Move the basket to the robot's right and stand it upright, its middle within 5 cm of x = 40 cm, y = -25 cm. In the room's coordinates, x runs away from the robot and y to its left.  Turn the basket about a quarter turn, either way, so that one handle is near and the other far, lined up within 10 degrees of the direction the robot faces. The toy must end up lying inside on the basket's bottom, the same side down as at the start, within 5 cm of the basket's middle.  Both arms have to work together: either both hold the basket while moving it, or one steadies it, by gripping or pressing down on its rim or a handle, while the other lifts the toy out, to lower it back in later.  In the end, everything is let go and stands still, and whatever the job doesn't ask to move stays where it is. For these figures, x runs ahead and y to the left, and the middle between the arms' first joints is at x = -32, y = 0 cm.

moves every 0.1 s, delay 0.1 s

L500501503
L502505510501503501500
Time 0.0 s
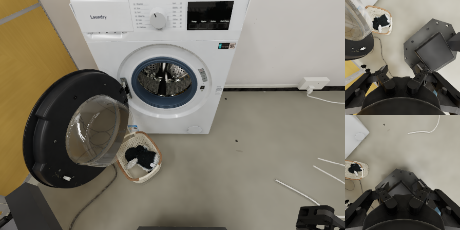C552 R570599246499600498577499436085 L442599244498600498576500435085

L504512521501507502500
L506520532502511503500
L507528541502514503500
L507535549503517504500
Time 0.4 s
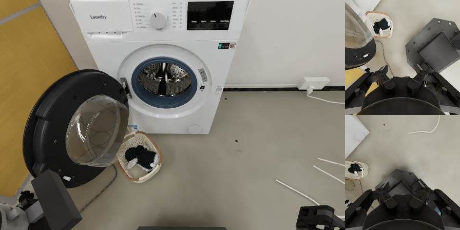C552 R570599246499600498577499436085 L444604254496600502568504427085

L507542554503520505500
L507550558503522507500
L506557559503524508500
L505564558503526509500
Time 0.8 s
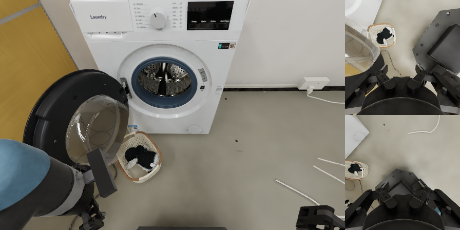C552 R570599246499600498577499436085 L447617272491599507549511414085

L503570555503527509500
L501575551502527510500
L499578545501527511500
L496579539501527512500
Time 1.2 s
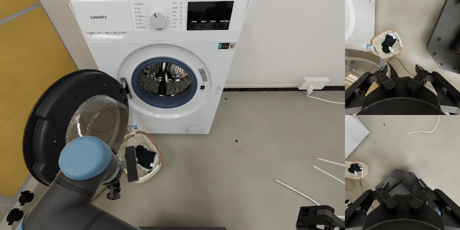C552 R570599246499600498577499436085 L448645295482597517512519403085

L493579531501526513500
L490578525500525513500
L488575517499524513500
L487571511498523513500
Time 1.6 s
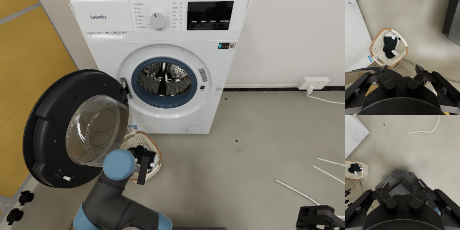C552 R570599246499600498577499436085 L446672306475593525478520405085

L486566504498521512500
L485560500498519512500
L486552496498517511500
L486544494498514510500
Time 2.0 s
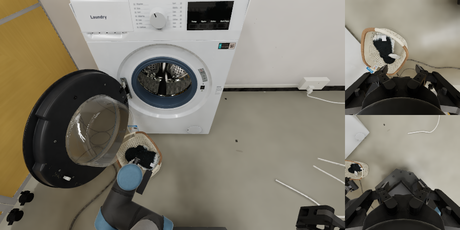C552 R570599246499600498577499436085 L441693308468589531453514413085

L488535493498511508500
L490526493498508506500
L493516494499505504500
L496508495499503502500
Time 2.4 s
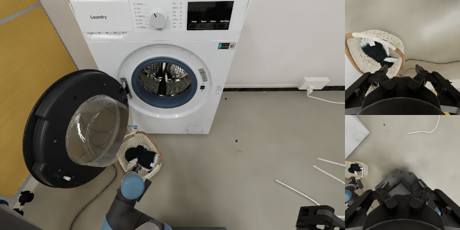C552 R570599246499600498577499436085 L438702307465587534442509419085

L498504496
L499502497
L499502497
L499502497
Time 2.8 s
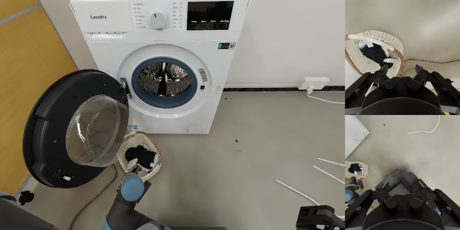C552 R570599246499600498577499436085 L438703306465587534441508419085

L499502498
hold
hold
hold
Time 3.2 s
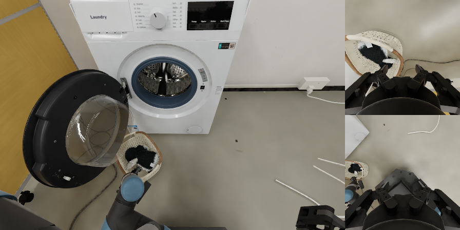C552 R570599246499600498577499436085 L438703306465587534441508419085

R500500503
R500500514501497500500
R500499529503494501500
R498500547505491501500
R496502562506489501500
R491506577507486501500
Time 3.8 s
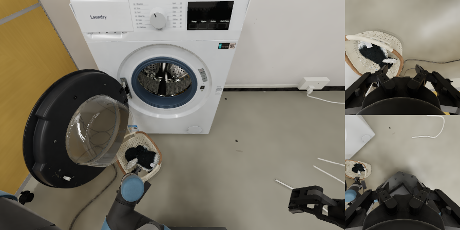C552 R569599261499600503582503443085 L438703306465587534441508419085

R486511589508483502500
R479518599510481502500
R470527606510479503500
R460537610511477503500
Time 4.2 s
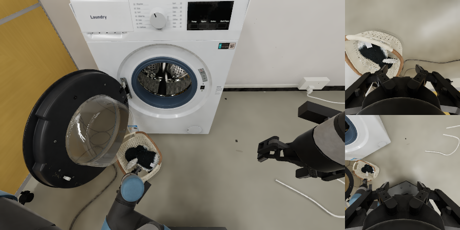C552 R564603290495599512591509460085 L438703306465587534441508419085

R449547611511476503500
R438558608512476502500
R427568602512475502500
R418578592512475503500
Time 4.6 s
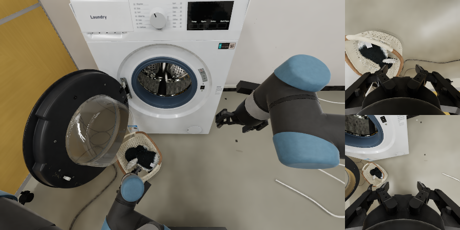C552 R542623334486596525599516494085 L438703306465587534441508419085

R412586580512475503500
R408592566512476503500
R406595551512476503500
R407596536512477503500
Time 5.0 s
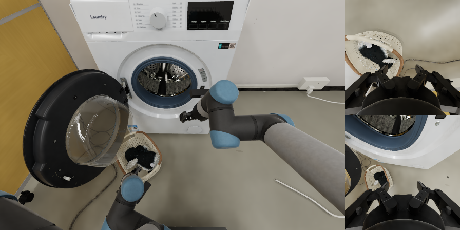C552 R510654360473590533595518527085 L438703306465587534441508419085

R411594521511479503500
R418589509510481502500
R427581500508483502500
R438572494507485502500
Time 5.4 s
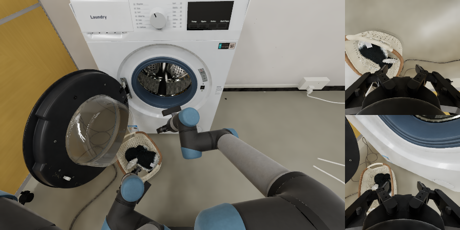C552 R480686365462585537584516551085 L438703306465587534441508419085

R450560490506488502500
R463545490505491501500
R477528492503494501500
R490513496501497500500
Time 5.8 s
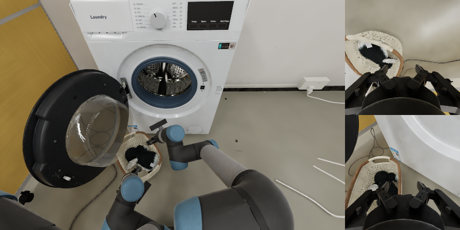C552 R466703362455581537577513562085 L438703306465587534441508419085

R497505498
R499502499
R499502499
R499502499
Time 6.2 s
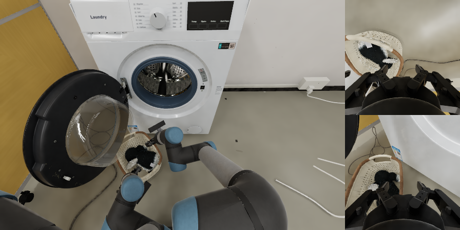C552 R465704362455581537576513563085 L438703306465587534441508419085

R499502499
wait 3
R497505502500500500470 L499505501500500500470
R494510504500499500470 L497510503500500500470
R491514505500498500472 L496513504500500500470
R491514505500498500488 L496513505500500500485
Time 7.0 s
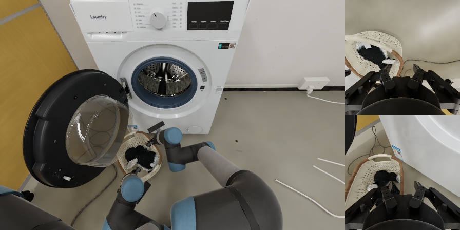C552 R463706363455581537576513564055 L437706306465587534441508419056

R492511504 L498510504
R493511504500500500480 L497511505500500499480
R493511504499500500480 L496512506500500499480
R493513505499500500482 L494514507500500499480
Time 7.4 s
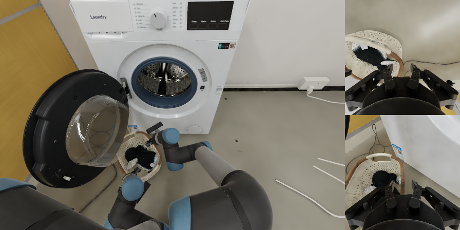C552 R461710364454581536575513565045 L436710307465587534441508420048

R493513505 L495513507500500500494
R494512505 L495512506
R496508503500500500493 L497508504501499500493
R498505502500500500493 L498505503501499500493
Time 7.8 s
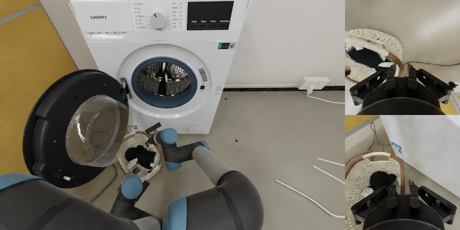C552 R458714366454581536575514565034 L434715309465587534441507420035

R499503501500500500488 L500502502501500500487
R499502501500500500494 L500501502500500500493
R499501500500500500488 L500500502500500499488
R500501500500500500494 L500500502500500499494
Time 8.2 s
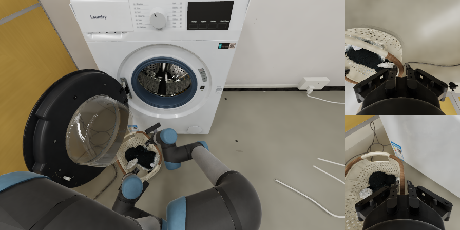C552 R458715367454581536575513565021 L433716309465587534441508419022

R500501500500500500488 L500500502500500499488
R500501500500500500494 L500500501500500500494
R500501501500500500487 L499500501500500500487
R501501501500501500489 L499500501500500500489
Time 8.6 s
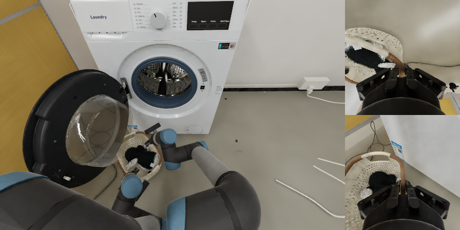C552 R458715366454581536575514565014 L434716310465587534441508419013

R501483501500501500486 L499483500500500500487
R501464500500500500486 L500465500500500500487
R501467501 L500468500
R501482502 L500484501
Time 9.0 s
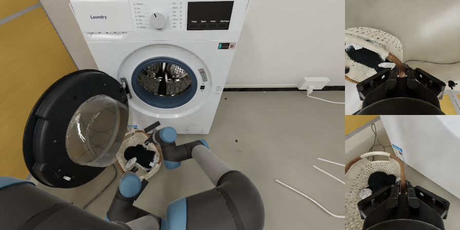C552 R458707366454581536575514565014 L433707310465587534441508419012

R500496502
R501496501
R501496501
R501496501
R500497502
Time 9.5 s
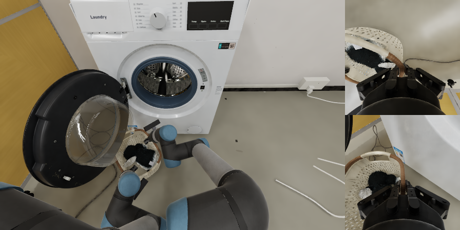C552 R458707366454581536575514565014 L433707310465587534441508420012

R500497502
R500497501
R500498501
R500498501
hold
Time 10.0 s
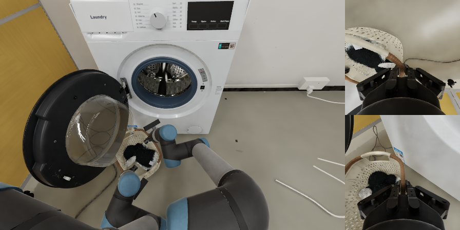C552 R458707366454581536575514565014 L433707310465587534441508420012

hold
R506499500500501500490 L504501500
R512499500500502500490 L509501500500501500490
R518499500 L513501501500502500490
R518499500500503500490 L513500501
R518499499 L513500501500502500490
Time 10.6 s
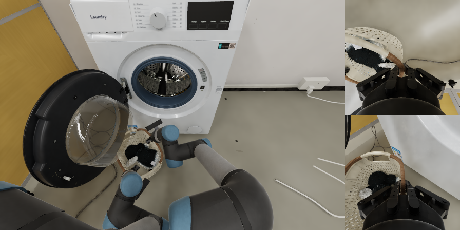C552 R462707366455581536576514564014 L437707310466587535440508421012

R518499499500503500490 L514501501500502500490
R519499500 L514501502500503500490
R516499500501502500490 L513501501
R515499500501502500490 L512501501500502500490
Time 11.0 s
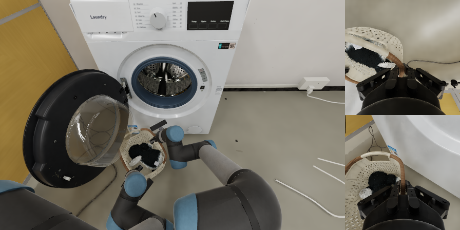C552 R468707366456581538578514562014 L441707311467587536438508422012

R516499499500503500490 L513501501500502500490
R518499499 L514501501500503500490
R519500499500503500490 L514501501
R518500500 L514501502500502500490
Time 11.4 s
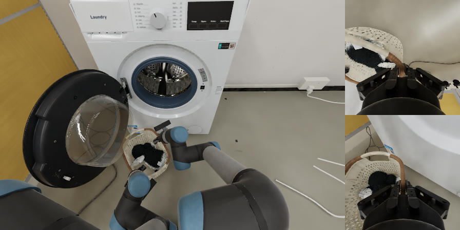C552 R474707365457581539579514559014 L445707311468587537436509424012

R518500500500503500490 L514501502499502500490
R518499500 L514501502500503500490
R517499499500503500490 L513501501
R517499499 L513501501500502500490
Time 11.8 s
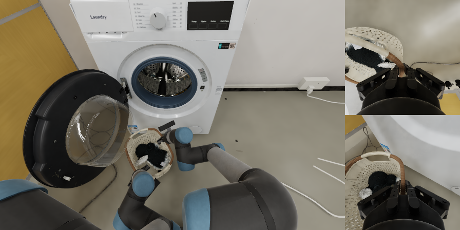C552 R480707365458581540581514557014 L450707312469587538434509426012

R517500499501503500490 L513501501500502501490
R518499499 L514501501500503500490
R518499500500503500490 L514501502
R518499499 L514501501500502500490
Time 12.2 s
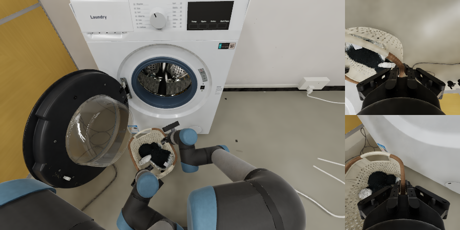C552 R485707365459581541582514555014 L454707312470587538432508427012

R518500500500503500490 L515501502500502500490
R518499499 L515501501500503500490
R517500499500502500490 L513501501
R517500499500502500490 L513502501500502500490
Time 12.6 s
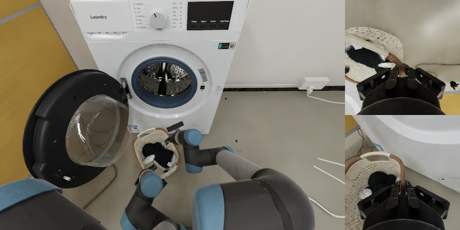C552 R491706364460581542584514553014 L459706312471587539430508429012

R517500499 L513502501500502500490
R518500499500503500490 L514502502500503501490
R518500499 L514501501
R519500499500503500490 L514502502500502500490
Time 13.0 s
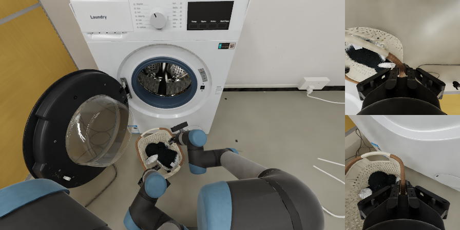C552 R497707364461581543585514550014 L463706313472587540428508431012

R518499499 L515502501500502500490
R519499499500503500490 L514502502500503500490
R517500499 L513501501
R517500499500503500490 L513502501499502500490
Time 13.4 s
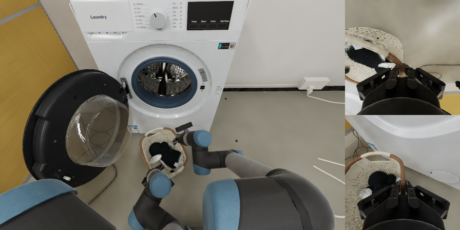C552 R503706364462581544587514548014 L467706314473587541426508433012

R517500499 L514502501499502500490
R518499499501503499490 L514501502
R518499499 L514501501500503500490
R518499499500503500490 L514502501
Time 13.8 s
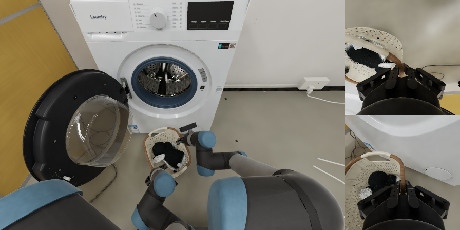C552 R508706363464581546588513546014 L472706314474587541425508435012

R518500499 L515502501500503500490
R519500499500503500490 L515502501
R517500498 L513502501500502500490
R517499498500503500490 L513502501500502500490
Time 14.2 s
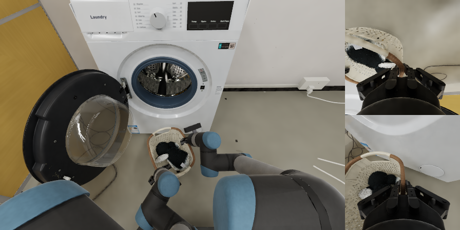C552 R514707363465581546589514543014 L476706315475587542423508437012

R517499498 L513502501500503500490
R518500499500503500490 L515502501
R518500499 L515502501500503500490
R518500499500503500490 L514502502
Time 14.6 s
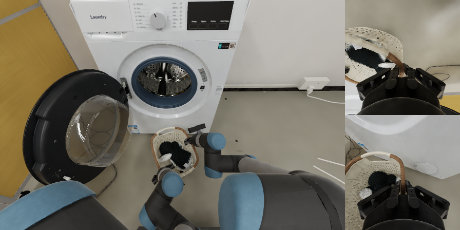C552 R520706363466581547590514541014 L481706315476587542421508439012

R519500498 L514502502500503500490
R519500498500503500490 L514503501
R517500498 L514503501500502500490
R517500499500503499490 L513503501500502500490
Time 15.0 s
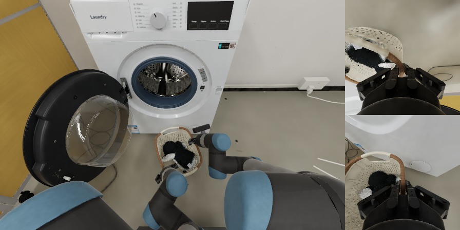C552 R525706362467581548591514539014 L485706316477587543420508441012

R517500499 L514502501500503501490
R518501498500503500490 L514502501
R519500498 L515502501500502500490
R518500498500503500490 L514503502500502500490
